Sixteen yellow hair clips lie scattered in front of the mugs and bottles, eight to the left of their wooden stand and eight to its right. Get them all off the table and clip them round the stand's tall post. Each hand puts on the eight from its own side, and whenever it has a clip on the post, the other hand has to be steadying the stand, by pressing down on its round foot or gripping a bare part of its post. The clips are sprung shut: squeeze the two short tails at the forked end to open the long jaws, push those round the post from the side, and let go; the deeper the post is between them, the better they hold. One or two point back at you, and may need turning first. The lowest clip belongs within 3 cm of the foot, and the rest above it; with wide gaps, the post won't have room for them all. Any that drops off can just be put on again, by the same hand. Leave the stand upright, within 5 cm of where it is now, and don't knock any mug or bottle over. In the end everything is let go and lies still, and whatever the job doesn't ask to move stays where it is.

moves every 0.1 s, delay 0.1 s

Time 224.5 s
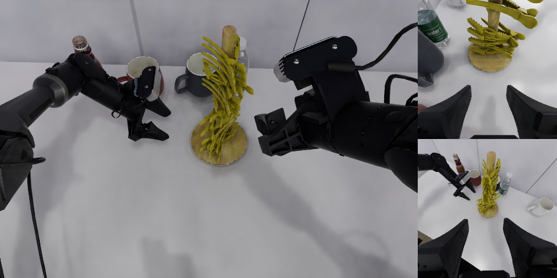C558 R527596317464570561587502549058 L478659361569573498498499400059

L503492502
L502496502
L501498501
hold
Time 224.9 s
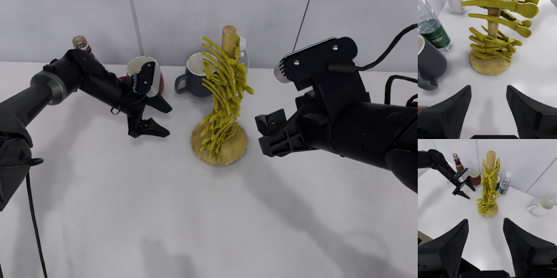C558 R527596317464570561587501549058 L479656361570571498498500400059

hold
hold
hold
hold
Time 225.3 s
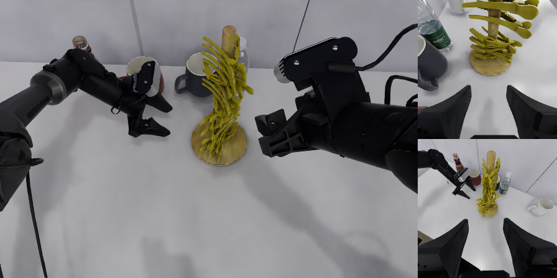C558 R527596317464570561587501549058 L479656361570571499498500400059

hold
hold
hold
hold
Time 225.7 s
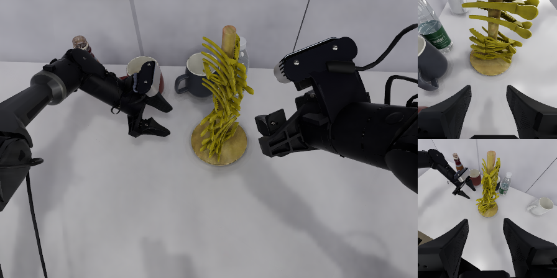C558 R527596317464570561587501549058 L479656361570571498498500400059

hold
hold
hold
hold
